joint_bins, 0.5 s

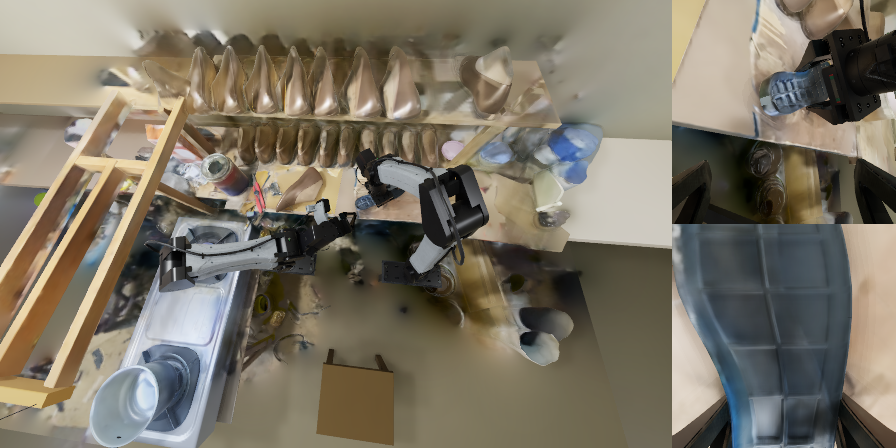R joints 31 104 63 -48 16 89, 292 -104 20, 16 -22 -96, -85 -53 -2, 59. L joints -69 40 12 -7 -28 -78, 160 29 92, 69 -51 -51, 6 -67 74, 87. Camera -63 12 718, 30 7 -95, 10 -99 -4

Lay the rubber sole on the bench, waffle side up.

128 128 128 128 129 128 137 128 128 128 128 128 129 229
